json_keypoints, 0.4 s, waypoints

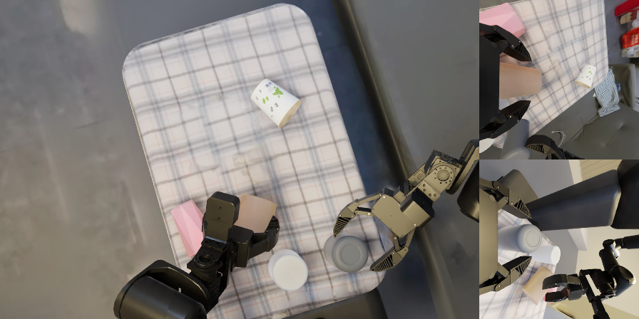R 216 -132 84, -47 80 -37, 86 50 -1, 87. L 349 21 61, 34 -48 -81, -53 -81 25, 91. Camera 363 41 1169, 8 -2 -100, -30 -95 0
{"right": {"points": [271.7, -227.6, 129.3, 169.5, -158.3, 84.7, 261.6, -104.8, 84.1]}, "left": {"points": [307.6, 79.0, 158.3, 319.2, -23.2, 75.3, 378.3, 66.2, 47.3]}}

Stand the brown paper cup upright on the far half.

{"right": {"points": [294.0, -263.1, 187.6, 191.5, -194.1, 143.0, 283.9, -140.0, 142.8]}, "left": {"points": [310.2, 65.3, 120.8, 321.0, -37.2, 38.0, 380.4, 52.4, 9.5]}}
